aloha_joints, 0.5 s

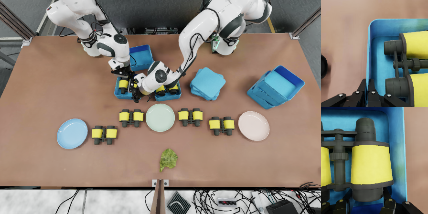R joints 40 10 5 -154 -34 158 83, 274 -258 29, 11 -19 -98, -11 -98 18, 48. L joints -45 57 -15 -79 -29 159 70, 433 -185 46, -5 -58 -82, -100 8 0, 6. Camera 823 19 936, -33 -1 -94, 0 100 -1
[-0.792, 0.994, -0.266, -1.382, -0.512, 2.783, 1.218, 0.06, 0.690, 0.175, 0.084, -2.687, -0.591, 2.765, 1.453, 0.53]

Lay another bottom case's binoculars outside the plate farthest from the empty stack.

[-0.794, 0.987, -0.265, -1.395, -0.515, 2.789, 1.217, 0.00, 0.684, 0.054, 0.128, -2.730, -0.475, 2.698, 1.361, 0.08]
